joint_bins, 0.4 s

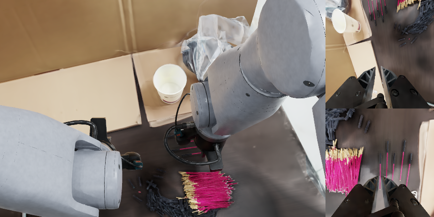R joints 19 -93 -82 -96 94 7 12, 353 -132 14, 0 0 -100, 100 -1 0, 4. L joints -29 -77 61 -127 -87 35 30, 356 91 118, 48 -1 -88, -87 15 -47, 13. Camera 100 7 845, 41 -6 -91, -16 -99 0

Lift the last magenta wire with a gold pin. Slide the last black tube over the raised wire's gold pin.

147 131 128 116 127 126 136 25 118 132 138 127 142 123 105 36
